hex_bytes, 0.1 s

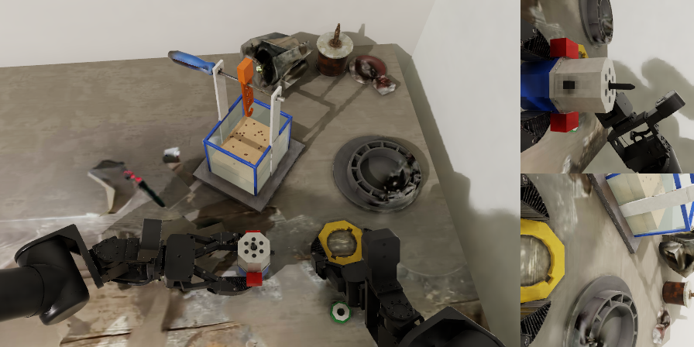R 156 764 301, -16 56 81, 98 0 19, 90. L -13 728 237, 98 21 3, 4 -1 -100, 52. Camera 777, 0 86 50, 100 0 0

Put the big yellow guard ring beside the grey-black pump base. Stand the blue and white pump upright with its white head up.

8048037FF8008008008A88077FE7FF800800800E4F
